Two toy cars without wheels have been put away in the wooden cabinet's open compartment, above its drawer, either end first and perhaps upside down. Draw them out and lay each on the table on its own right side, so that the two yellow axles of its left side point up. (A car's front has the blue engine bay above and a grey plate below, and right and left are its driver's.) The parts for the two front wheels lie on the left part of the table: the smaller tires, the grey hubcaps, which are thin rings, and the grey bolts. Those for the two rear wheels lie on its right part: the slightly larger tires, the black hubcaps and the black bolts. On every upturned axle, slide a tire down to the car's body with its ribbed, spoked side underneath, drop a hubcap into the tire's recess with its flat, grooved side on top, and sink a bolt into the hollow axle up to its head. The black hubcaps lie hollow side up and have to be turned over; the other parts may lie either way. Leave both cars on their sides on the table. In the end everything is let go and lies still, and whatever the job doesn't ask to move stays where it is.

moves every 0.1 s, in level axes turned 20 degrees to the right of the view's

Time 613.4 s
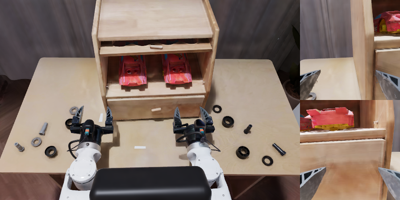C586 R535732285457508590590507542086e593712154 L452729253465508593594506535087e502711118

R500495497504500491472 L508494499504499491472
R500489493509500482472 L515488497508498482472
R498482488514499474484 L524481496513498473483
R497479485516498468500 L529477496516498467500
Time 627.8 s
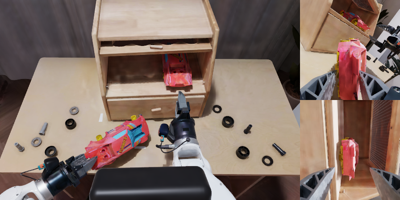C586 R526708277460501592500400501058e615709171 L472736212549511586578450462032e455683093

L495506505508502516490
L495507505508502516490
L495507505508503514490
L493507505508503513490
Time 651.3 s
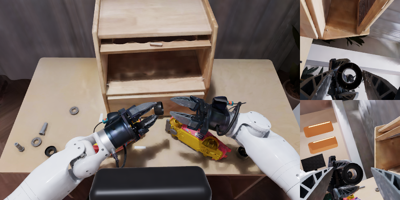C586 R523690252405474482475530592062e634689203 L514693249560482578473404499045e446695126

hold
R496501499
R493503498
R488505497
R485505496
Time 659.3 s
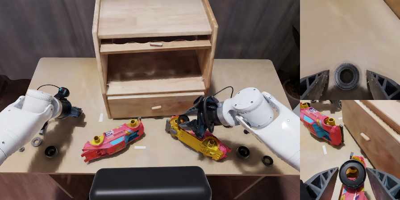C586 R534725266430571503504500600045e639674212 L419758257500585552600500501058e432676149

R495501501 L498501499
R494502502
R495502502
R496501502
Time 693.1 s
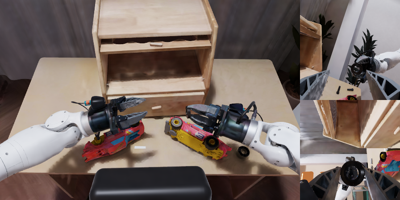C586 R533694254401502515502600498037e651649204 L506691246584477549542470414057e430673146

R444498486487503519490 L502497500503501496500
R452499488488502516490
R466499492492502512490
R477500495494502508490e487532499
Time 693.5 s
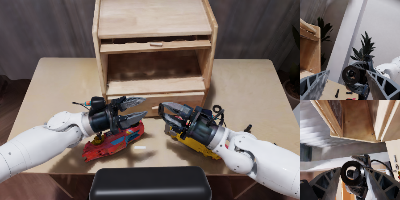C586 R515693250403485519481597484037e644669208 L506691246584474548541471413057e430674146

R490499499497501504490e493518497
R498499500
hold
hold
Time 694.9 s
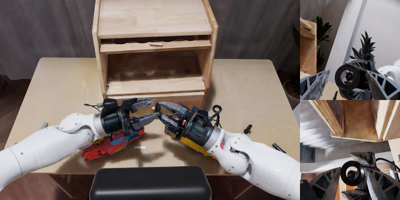C586 R514693249404483520479596482037e643672207 L514692249584473548540471413057e433678151

L503502501
hold
hold
hold
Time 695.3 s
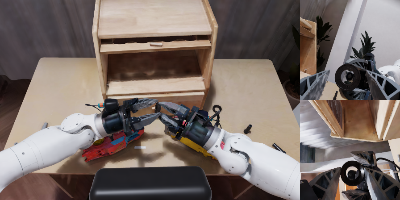C586 R514693249404483520479596482037e643672207 L515693249584473548540471413057e433678151

L500501500499500500460
L500501500499500500460
L500500500500500500460
L501500499500500500464
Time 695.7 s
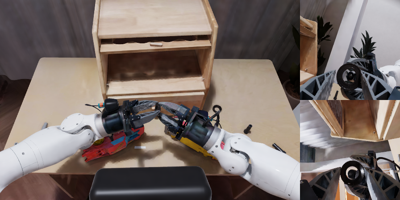C586 R514693249404482520479596482037e643672207 L515693249583474548541470414037e433678151

L501500499500500500464
L500500499500500500464
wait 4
R500500501500500500520
R500500501500500500520
R500500501500500500517
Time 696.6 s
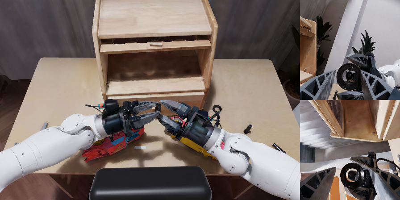C586 R514693249404483520479596482055e643672207 L515693249584474548540470413037e433678151

hold
hold
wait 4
R509503503 L495499498
R518505506499501500500 L490498496500500502490
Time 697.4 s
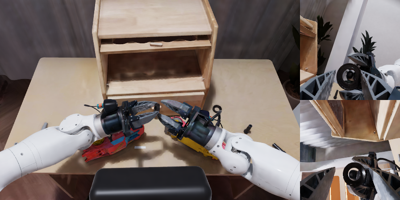C586 R516693250404482520478596482056e644670207 L513693248584475549541470414037e432677150

R536507513493505498500 L503505496497498508490
R549506515487508496500 L519511497495496513490
R557504515482511494500 L537517495493496517490
R560503514478513494500 L545522496492496520490
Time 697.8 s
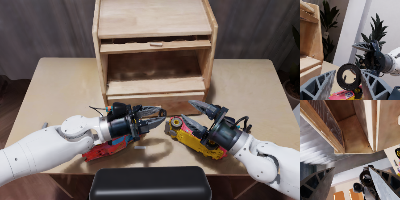C586 R537695258407493536480591465056e651652203 L521701249582498557554473420037e430674149

R561503513477513493500 L549522495492496521490
R562506510486511496500 L550521496492495521490
R537503505495506498500 L533509495496498511490e507510511
R512505501497503498500e512518468 L514498495e504507502
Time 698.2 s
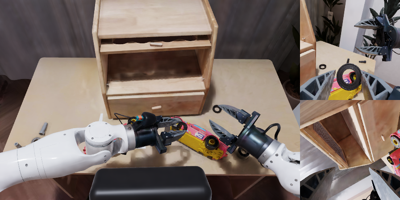C586 R556697262412505548479586453056e654634198 L536708248577521560564480426037e432675153

R500500500498502498500e516538454
R495497500496502500500e515569431
R492495501492501500500e485654381
R493494502491501501500e469667381
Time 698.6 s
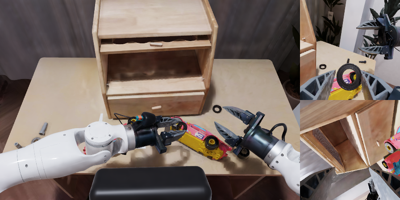C586 R562698263415514551486587452056e657641184 L536708248577521560564480426037e433676154

R509493508482507503500e378749371 L520511500496498509490
R514492509473511508500e336767410 L538523500492495519490
R507498508465513516500e339748454 L548521496492496521490
R498506506459514522500e353715498 L543524496492495520490
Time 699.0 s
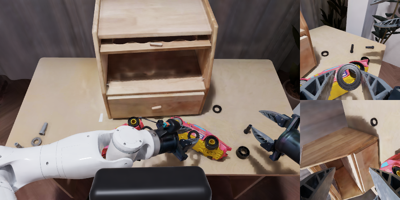C586 R590701271434536566492584446056e651667156 L548717249562547562574491433037e441681165

R492522504454514525500e373672530 L532524497493496517490e538524531
R495533505453514524500e401624549 L523524497494497515490e536521523
R505540507455515520500e434578556 L510520501496497509490
R520542511461517513500e471535550 L504514500498499504490
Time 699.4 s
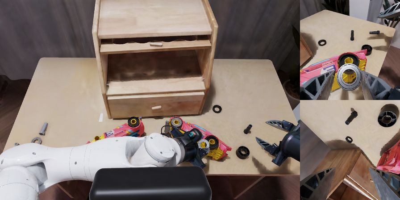C586 R598716273442559557465545418056e630700163 L556726248550561561577500437037e452688174

R536538518472516503500e504502536 L499510499
R547543515476515495500 L501503499
R548544513476515493500
R547544512476514493500
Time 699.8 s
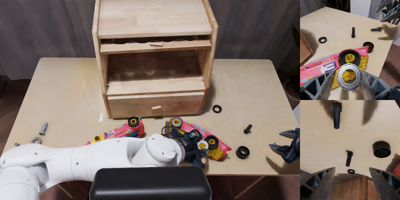C586 R617733279458580543447517417056e634697176 L556727248549562561578500437037e453689175

R542539511479512495500
R537535509481511495500
R526525506487508496500
R517517504491505498500
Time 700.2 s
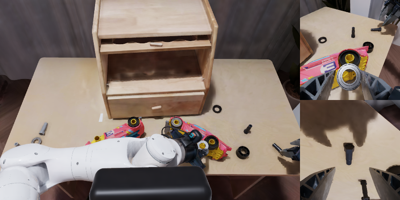C586 R630745283468590528437502423056e639691187 L556727248549562561578500437037e453689175

R508510502495503499500e505492509
R503503501e504494502
R501502498
R500502499
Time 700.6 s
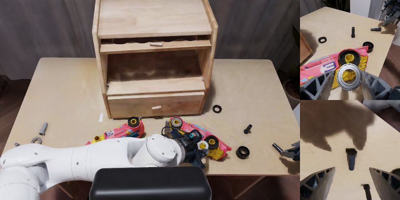C586 R632746283469591526435500424056e640689189 L556727248549562561578500437037e453689175

hold
hold
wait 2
R500506500500499500481 L506501507
R500511500500499500481 L512502515
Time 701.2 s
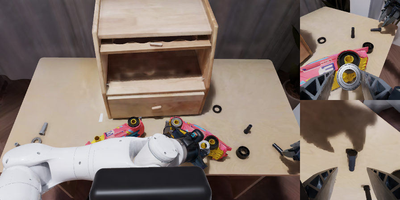C586 R632747283469591526436500423043e640690189 L558728250549563561578500437037e455689176

R500516499500499500489 L514502519
R500518499 L512502518
R500513499 L507501512
R500510499 L504500509
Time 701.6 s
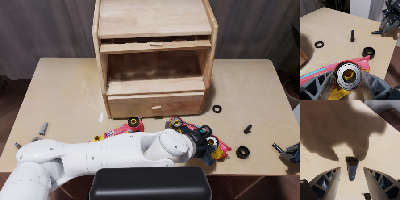C586 R632753283469591526436501423037e638691190 L562729255549563560577500437037e460689181

R500511500 L505500510
R500511499 L504501507
R499508499 L501502504
R500504499 L500503502
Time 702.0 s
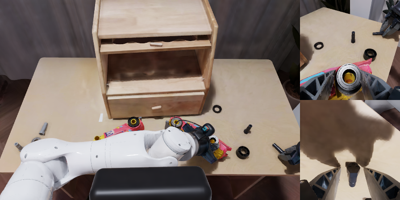C586 R632756283469591526436501423037e637692190 L564730257549563560578500437037e462689182

R500502499 L500503500
L499503500
L499503499
L498503499
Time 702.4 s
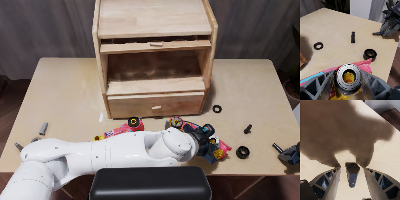C586 R632756283469591526436500423037e637692190 L564730257549562561578500437037e462689182

L497503498
L496503497
L497503496
L499502498495499504490
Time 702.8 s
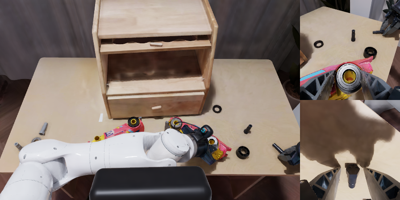C586 R632756283469591526436500423037e637692190 L563731256548564560578500437037e462689182

L499502500490499508490
L500501502488500509490
L500501503488500510490e516484524
L500502503489500509490e515480525
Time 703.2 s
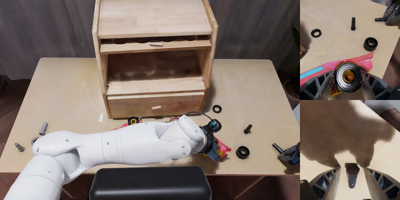C586 R632756283469591526436500423037e637692190 L563731256539579547578499437037e468686189

L499502503490500509490
L499502503495500505490
L500502503e499484511
L499502501e496485509
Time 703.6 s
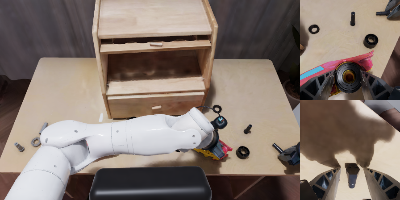C586 R632756283469591526436500423037e637692190 L564731257535584542578500437037e472681194

L497502501
L497502500
L497502500
L498502500
L498502500
L498502500
L498502500
R500500500500500500464 L498502500499499501514
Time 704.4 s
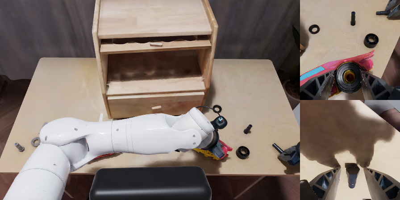C586 R632756283469591526436500423037e637692190 L564731257535584542578500437037e471679195

R500500500500500500464 L498502500499499501513
R500500500500500500479 L498501501500500501511
R500500500500500500481
R500500500500500500481
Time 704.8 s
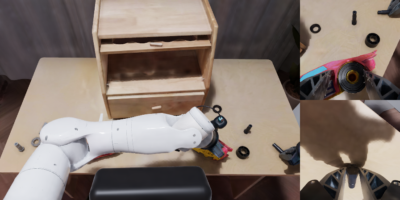C586 R632756283469591526436500423020e637692190 L563731257533584542578500437048e471679195

R500500500500500500481
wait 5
R500492500 L500492499
R500484500 L499483499
R499470500503490497490 L487477496501499499500e482481503
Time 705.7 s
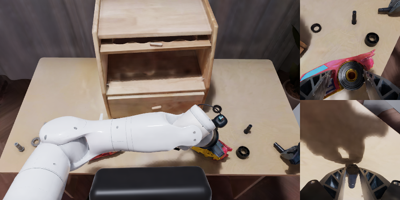C586 R632752282469591526438501421020e639691189 L562728256533585541578500438049e469678195

R497462499507481495490 L474476493501497499500e469476499
R495463498510472492490 L456485487501495500500
R492469495512466490490 L449491481501495500500
R489471494512465490490 L443495479500494500500e450484470
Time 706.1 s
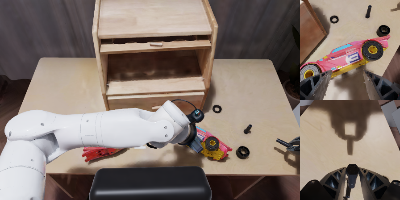C586 R629739281468591526477519405020e644684188 L543724251529585544583500444049e453671188

R487473492512465490490 L444494479501494499500e451480466
R485475492513464489490e516478493 L441495479501494500500
R483476491512464489490e517475493 L442496478500494500500
R483479489512464490490 L442495479501494499500
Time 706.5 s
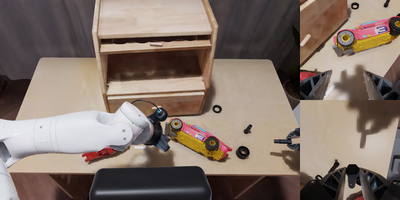C586 R623729278468591526532536412020e649677185 L517723242525585546588500453049e435664171

R481480490512464492490 L442495479501494499500
R479481490512464494490e512477496 L441496479500493500500e473477443
R478481490512464496490e514471497 L441496480501493500500e480475443
R478485487512464496490 L440496480501494501500
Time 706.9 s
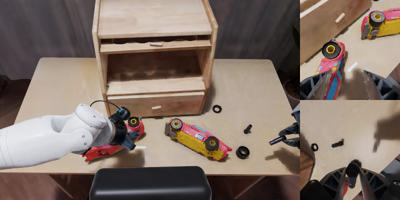C586 R615721274462589524573545449020e653669183 L492723233521585548592500461049e425656147

R477487487513464497490 L440497479500494501500
R474487488514464498490e510472496 L441496480501493500500
R473488488515465499490e519422500 L440496481501493500500
R473492482515463497490e515418502 L440497481500493500500
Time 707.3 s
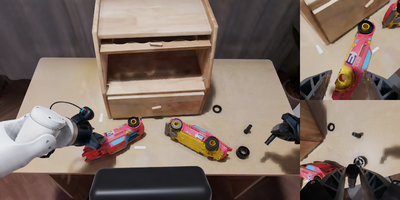C586 R607715272454585525587549493020e657658182 L467722224516585550595499470049e424647124

R465494477517456497490e508435504 L437497481500492501500
R455494472520449498490e503455504 L437500481501492501500
R449495468522445498490e501469503 L439504482501493501500
R447496465525443498490e500477502 L439512481500493501500
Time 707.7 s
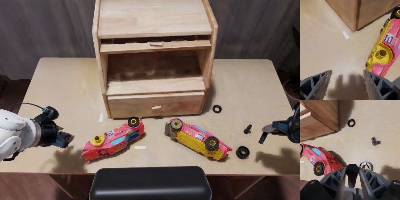C586 R598713269447581524582541540020e658645181 L442723216511585552598500480049e428641110

R447498462526443498490e500482501 L439516481500492500500
R450501462526446498490e500487501 L440520480499492500500
R454503466525452499490 L440521480499493501500
R465503476519468501490 L440521480500493501500
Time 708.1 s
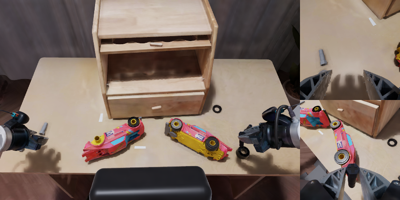C586 R581712259436576514537514592020e658641182 L418731209506585552599500490049e429640107

R473503484516477502490 L439521480500492501500
R484509489510485501490 L446520482499493501500e496499509
R493515494505492500490 L454517486500495501500e495501511
R498515498502496499490 L467509493501496501500
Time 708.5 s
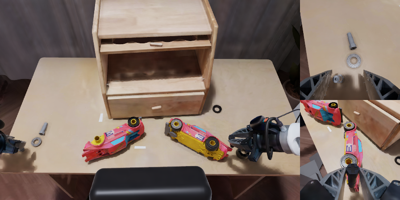C586 R575716255433573512519501598020e658641183 L398739201500586552600500499049e428640109

R499513498 L476506495
R499507499 L491503499
R499503498 L497501500
L501499502
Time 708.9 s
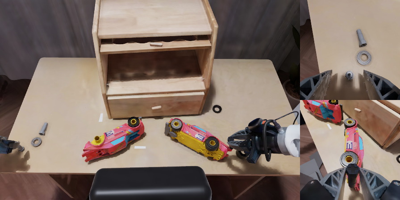C586 R575718255433574512518501598020e658641184 L394741200499585552600501500049e428641110

R499501499 L501499503
R499501499 L501499503
R499501499 L501499503
L501499502
L501499501
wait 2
R497501500 L500502501500500500488
R495501500 L500506501500500499488
R494500500 L500508500500500499492
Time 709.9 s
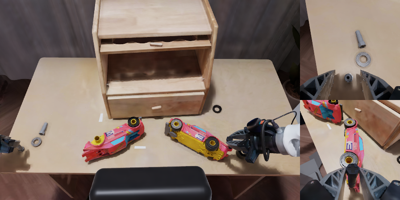C586 R574719256434574512518500598020e658641185 L394741201500585553600500500038e427641111

R495500499 L499506498
R495500499 L500506499
R495500499 L500507499
R495499499 L500509499
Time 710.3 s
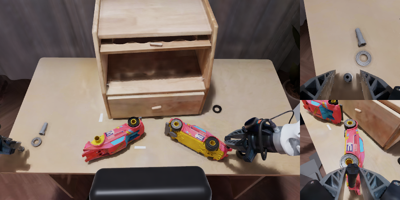C586 R573719256434574512518500598020e658641186 L394743201500585553600500499037e427642112

R495499499 L499509499
R495499500 L499507499
R495499500 L499506498
R494500500 L499507499
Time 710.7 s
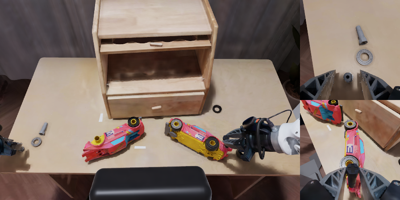C586 R572719256434574512518500598020e657642187 L394746201500585553600500499037e427643113

R494500499 L500509499
R494499499 L500508499
R493499499 L499508498
R492499500 L499508499
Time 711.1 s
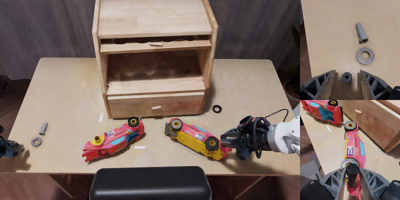C586 R569719256434574512518500598020e657642189 L394749201500585553600500499037e426645114

R493500499 L499508499
R493500500 L499506499
R492500499 L499505498
R493499499 L499504499
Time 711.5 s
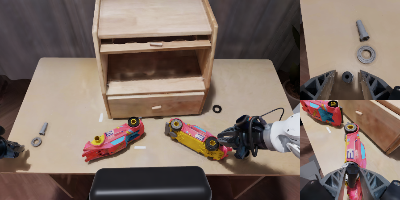C586 R567720256434574512518500598020e657642191 L394751201500585552600500499037e426645115

R493499499 L500502499
R492500500
R492500500
R493500499
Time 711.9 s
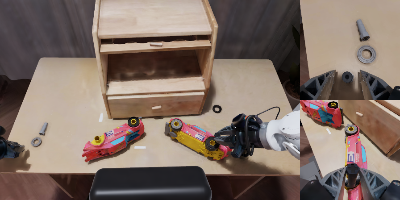C586 R565720257434574512518500598020e656643193 L394752201500585552600500500037e426646115

R492499499
R493499499
R494501500
R494503500
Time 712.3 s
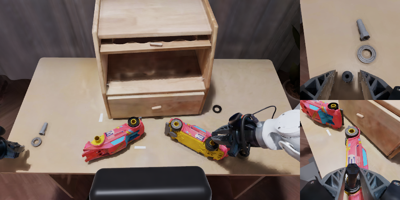C586 R562720257433574512518500598020e656643194 L394752201500585552600500500037e426646115

R495504500
R498505500
R499504500
R500504499
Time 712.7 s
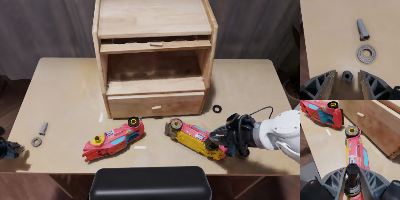C586 R561722257433574512518501598020e655643196 L394752201500585552600500500037e426646115

R499504500
R499504500
R499503500
R499502500
